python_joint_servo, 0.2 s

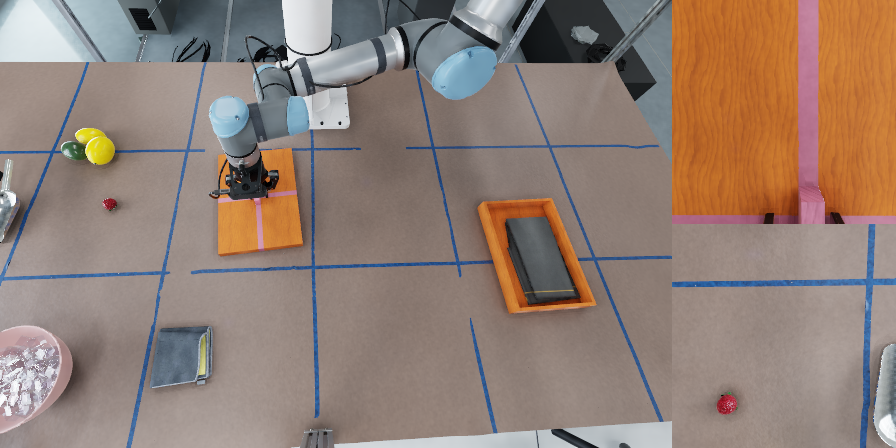R joints 83 -97 105 -92 141 9, 438 -711 219, -5 12 -99, -2 -99 -12, 88. L joints -21 -162 -56 -97 -104 -81, 385 -158 39, 0 0 -100, 9 -100 0, 40. Camera 848 4 825, -42 6 -91, 5 100 4
right.servo_j([1.451, -1.689, 1.834, -1.603, 2.455, 0.160])
right.gripper.move(0.088)
left.servo_j([-0.359, -2.820, -0.970, -1.697, -1.812, -1.413])
left.gripper.move(0.040)

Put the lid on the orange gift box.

left.gripper.move(0.000)
